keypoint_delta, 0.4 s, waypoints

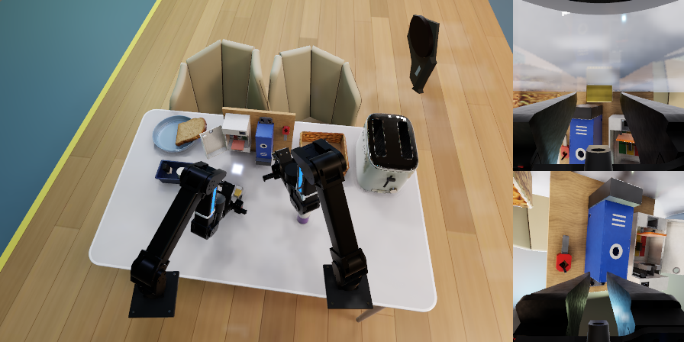R 61 921 637, -27 30 92, -95 8 -31, 19. L -113 1085 573, 39 49 78, -90 1 44, 47. Camera 1101, -2 84 53, 100 3 0

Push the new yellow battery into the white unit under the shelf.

R501500500502501501494501498 L501504501541503478456504520
